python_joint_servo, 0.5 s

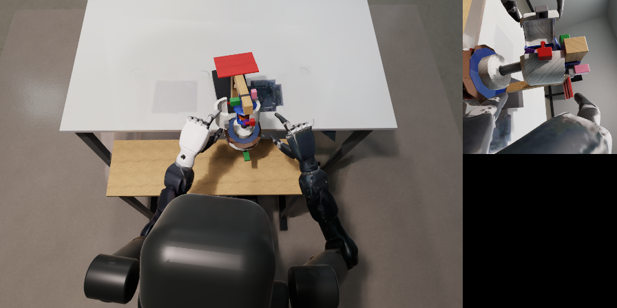R joints -16 -31 14 -23 -36 1 -11, 438 -152 262, 67 71 -21, 35 -5 94, 78, tips -1 70 171, 7 159 175, -6 102 117, -26 105 118, -44 107 116. L joints -21 1 -17 -23 74 4 -5, 451 12 262, 75 -63 -20, 31 6 95, 66, tips -6 64 181, -5 148 188, 9 98 122, 27 101 123, 45 104 119. Camera 12 -37 1085, 37 1 -93, 4 -100 0
right.servo_j([-0.286, -0.534, 0.242, -0.400, -0.628, 0.021, -0.185])
right.gripper.move(0.078)
right.move_thumb(-0.001, 0.070, 0.171)
right.move_index(0.007, 0.159, 0.175)
right.move_middle(-0.006, 0.102, 0.117)
right.move_ring(-0.026, 0.105, 0.118)
right.move_little(-0.044, 0.107, 0.116)
left.servo_j([-0.360, 0.018, -0.290, -0.404, 1.288, 0.078, -0.082])
left.gripper.move(0.066)
left.move_thumb(-0.006, 0.064, 0.181)
left.move_index(-0.005, 0.148, 0.188)
left.move_middle(0.009, 0.098, 0.122)
left.move_ring(0.027, 0.101, 0.123)
left.move_little(0.045, 0.104, 0.119)

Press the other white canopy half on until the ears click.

right.servo_j([-0.377, -0.514, 0.296, -0.333, -0.696, 0.001, -0.181])
right.gripper.move(0.084)
left.gripper.move(0.020)
